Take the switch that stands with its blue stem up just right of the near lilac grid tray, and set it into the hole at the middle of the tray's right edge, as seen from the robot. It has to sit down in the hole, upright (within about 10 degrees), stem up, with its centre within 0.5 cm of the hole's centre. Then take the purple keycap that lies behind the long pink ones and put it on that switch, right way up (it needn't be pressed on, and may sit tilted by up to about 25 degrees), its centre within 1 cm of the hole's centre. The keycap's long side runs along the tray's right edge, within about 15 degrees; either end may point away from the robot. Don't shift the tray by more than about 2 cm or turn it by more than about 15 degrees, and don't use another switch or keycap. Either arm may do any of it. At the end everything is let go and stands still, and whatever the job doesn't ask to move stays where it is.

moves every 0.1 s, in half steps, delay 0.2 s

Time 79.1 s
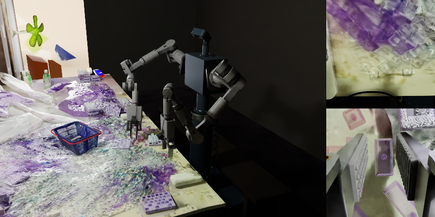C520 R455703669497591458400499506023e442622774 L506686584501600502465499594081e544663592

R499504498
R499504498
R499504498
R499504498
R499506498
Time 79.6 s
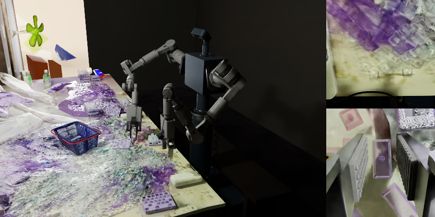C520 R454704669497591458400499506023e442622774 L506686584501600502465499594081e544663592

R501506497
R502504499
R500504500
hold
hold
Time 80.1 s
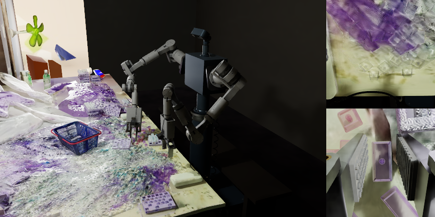C520 R454705668497591458400499506023e443623774 L506686584501600502465499594081e544663592

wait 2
R500500500500502500495
R500500500500502500495
R500500500500500500495
R500500500500500500495
R500500500500500500495
R500500500500500500495
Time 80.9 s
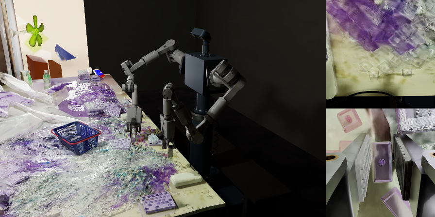C520 R454705668496591458400499507018e443623774 L506686584501600502465499594081e544663592

R500500500500500500495
R500500500500500500495
R500500500500500500495
R500500500500500500509
hold
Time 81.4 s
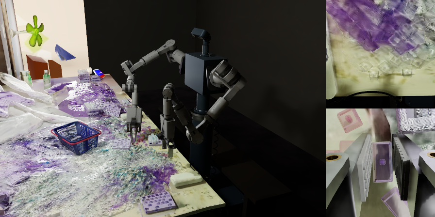C520 R455705668497591458400499507016e443623774 L506686584501600502465499594081e544663592

hold
hold
R500490504
R501480509
R499476510
R499476510
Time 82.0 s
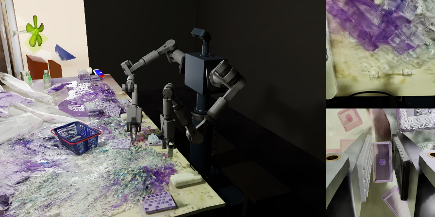C520 R455704669497591459400499507016e442622774 L506686584501600502465499594081e544663592

R502476511500504500500
R504476510
R511482510500512500500
R515488512500522500500
R520492509500522500500
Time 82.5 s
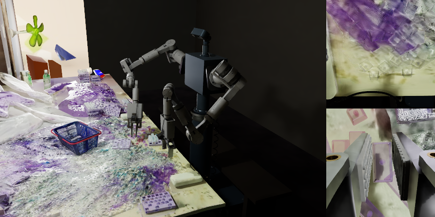C520 R456698672494591459401500513016e441620775 L506686584501600502465499594081e544663592

R521496508500524500500
R526496507500524500500
R526498507500524500500
R525498506500526500500
R526498507500526500500
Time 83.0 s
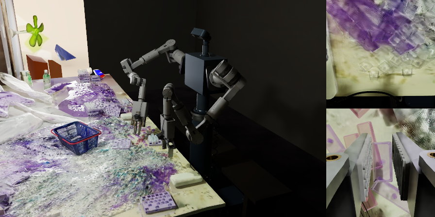C520 R461697675484591462407500537016e442620772 L506686584501600502465499594081e544663592

R526498507498524501500
R524498508497524499500
R527498509499526498500
R526498507500526500500
R526498507500524500500
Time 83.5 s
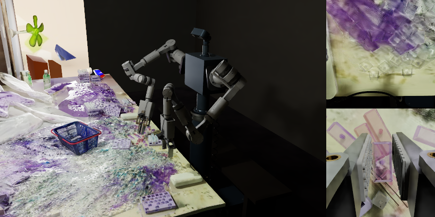C520 R466696678475591467420500560016e447623766 L506686584501600502465499594081e544663592

R527498509500524500500
R527498509500526500500
R527498509500526500500
R526498507500524500500
R528498506499524498500
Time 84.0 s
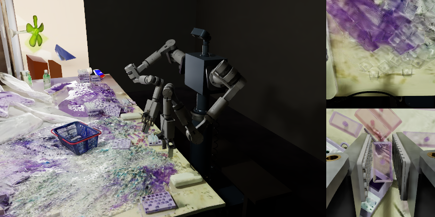C520 R473696681467591475438499578016e454627758 L506686584501600502465499594081e544663592

R527498509499526498500
R524498508500524500500
R517500504500514500500e513492480
R517500504500512500500e510490482
R513496506500518500500
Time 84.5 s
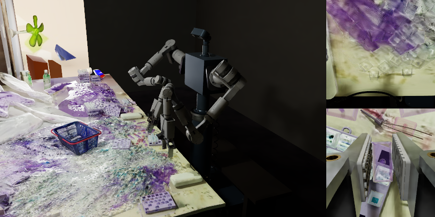C520 R480696683464591482456500590016e461629752 L506686584501600502465499594081e544663592

R517498504500516500500
R517500504500514500500
R515500505499514498500
R513498506500514500500e509490485
R512500504500512500500e508486483
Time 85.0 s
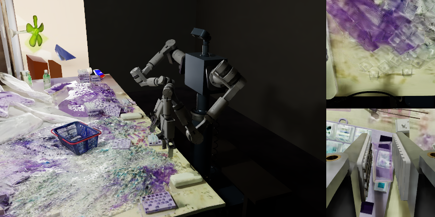C520 R483695685461591488470500595016e465629748 L506686584501600502465499594081e544663592

R507498500
R507500503500506500500
R507500503500508500500
R508500502502508499500
R508500502500508500500e504486488
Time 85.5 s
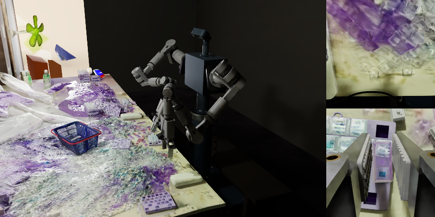C520 R485695686460591491478500598016e467628745 L506686584501600502465499594081e544663592

R508500502500508500500e501484490
R504498502
R504498502500504500500
R504500502
R504502500
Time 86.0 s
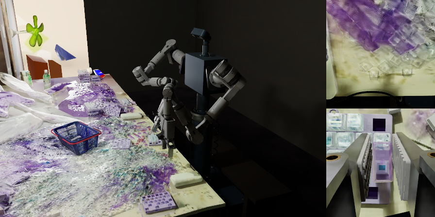C520 R486695687460591495485499599016e468626743 L506686584501600502465499594081e544663592

R503504501500502500500e497488495
R501504502e497484495
R497502499500502500500
R500504500
R503504501
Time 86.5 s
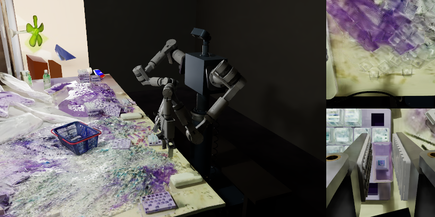C520 R487696687460591495486499599016e468625742 L506686584501600502465499594081e544663592

R503504501500502500500
R503504501
R503504501500502500500e498486494
R501504502e498484494
hold
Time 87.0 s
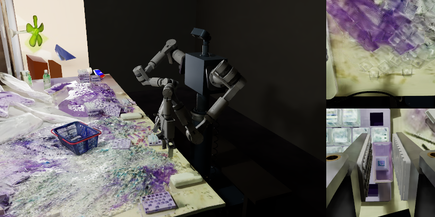C520 R488698687460592496488499599016e468625742 L506686584501600502465499594081e544663592

hold
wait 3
R501502497
R499506498
R500506500
R500504500
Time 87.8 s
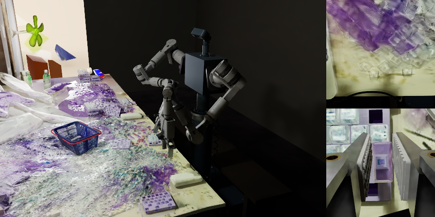C520 R488698687460592496489499599016e468624741 L506686584501600502465499594081e544663592

R499504498
R499504498
R500504500e497486495
R501504502e497484495
R500504500
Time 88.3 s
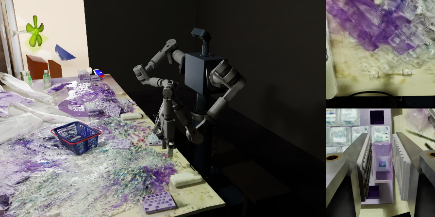C520 R487699687460591496489499599017e468624741 L506686584501600502465499594081e544663592

R500506500
hold
R500504500
R500506500
R500506500
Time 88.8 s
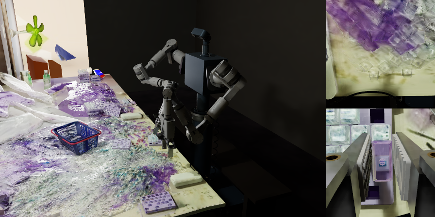C520 R487700687460591496488499599017e468622741 L506686584501600502465499594081e544663592

R500504500
Re500490496
Re500490496
hold
hold
